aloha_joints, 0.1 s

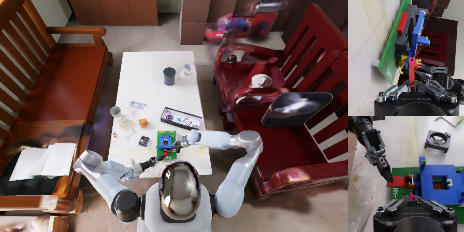R joints 29 54 -90 98 61 -23 -20, 424 23 69, 3 53 -85, 100 -4 1, 11. L joints 168 42 -64 -93 -160 3 60, 379 65 73, 46 -88 -12, 23 -1 97, 10. Camera -90 32 1383, 53 -3 -85, -3 -100 2
[2.938, 0.727, -1.122, -1.624, -2.798, 0.056, 1.042, 0.09, 0.503, 0.951, -1.566, 1.704, 1.068, -0.407, -0.357, 0.10]

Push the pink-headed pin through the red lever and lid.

[2.938, 0.727, -1.122, -1.624, -2.798, 0.056, 1.042, 0.00, 0.524, 0.973, -1.594, 1.698, 1.097, -0.390, -0.343, 0.00]
